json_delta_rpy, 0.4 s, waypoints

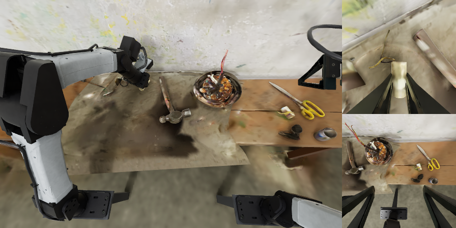R 281 -348 304, 46 3 -89, 2 -100 -3, 98. L 493 148 42, 38 -18 -91, -43 -90 0, 27. Camera 55 0 546, 48 2 -88, 3 -100 -1

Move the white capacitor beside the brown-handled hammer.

{"right": {"position": {"x": 0.1, "y": 0.0, "z": 0.1}}, "left": {"position": {"x": -3.7, "y": 0.9, "z": -27.2}, "rotation": {"roll": 0.6, "pitch": 1.8, "yaw": 0.0}, "grip": 0.00}}
